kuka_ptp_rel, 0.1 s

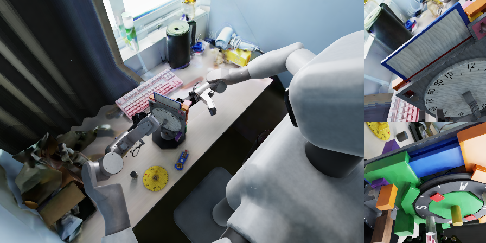R joints 67 42 -110 -67 -20 -47 -27, 458 -37 99, 17 97 -18, 39 10 92, 12. L joints -19 44 25 -103 -7 -5 -50, 458 70 194, 35 -87 -35, -82 -10 -57, 13. Camera 91 256 798, 37 -36 -85, -69 -72 0

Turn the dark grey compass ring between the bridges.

R: PTP_REL {A1 -0.86, A2 -0.59, A3 0.62, A4 1.22, A5 -3.71, A6 0.78, A7 -3.74}
R: GRIP(0.0)
L: GRIP(13.4)
